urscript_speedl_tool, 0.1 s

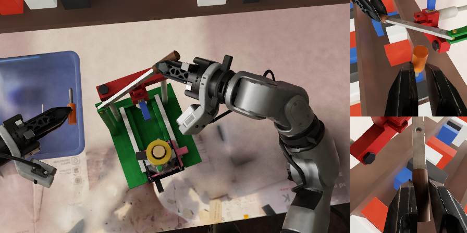R -17 602 257, -78 43 46, -57 -79 -23, 16. L -183 625 184, 76 27 59, -31 95 -2, 12. Camera 899, 0 96 27, 100 0 0

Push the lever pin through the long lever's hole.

speedl(in_tool([0.012, -0.001, 0.012, -0.03, -0.02, 0.07]), a=5) # right
rq_move(255) # right
speedl(in_tool([0.000, 0.000, 0.000, 0.00, 0.00, 0.00]), a=5) # left
rq_move(255) # left
